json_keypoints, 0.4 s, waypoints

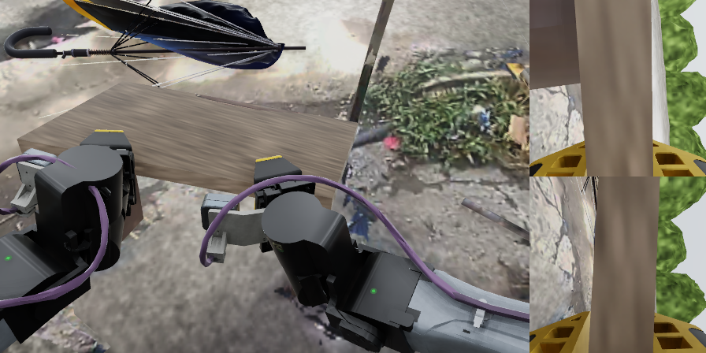R 305 12 252, 90 35 -26, 29 -3 96, 25. L 337 220 269, 93 19 -30, 33 -15 93, 23. Camera 3 -1 704, 55 2 -83, 1 -100 -2
{"right": {"points": [196.8, -29.6, 282.6, 298.6, 12.6, 229.9, 311.6, 11.0, 273.4]}, "left": {"points": [225.2, 196.7, 304.3, 344.4, 216.7, 288.5, 330.4, 223.2, 248.8]}}

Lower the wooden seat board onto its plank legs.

{"right": {"points": [185.9, -48.8, 272.3, 299.1, -8.3, 265.7, 298.8, -9.3, 285.7]}, "left": {"points": [200.5, 183.6, 294.7, 319.0, 201.5, 306.5, 319.0, 203.9, 286.6]}}
